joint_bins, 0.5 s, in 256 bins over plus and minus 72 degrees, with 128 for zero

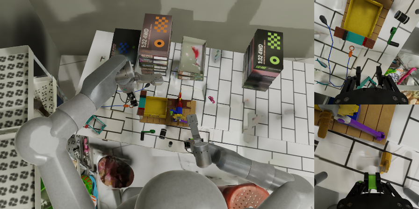R joints 45 45 -75 -119 113 29 -78, 378 -125 43, 45 1 -89, 18 -98 8, 13. L joints -116 22 128 -71 -60 45 -61, 508 143 210, 3 -12 -99, -96 -27 1, 30. Camera 68 54 1236, 38 -1 -93, 2 -100 2

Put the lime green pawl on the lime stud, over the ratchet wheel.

152 128 110 119 115 135 126 0 128 128 128 128 128 128 128 111
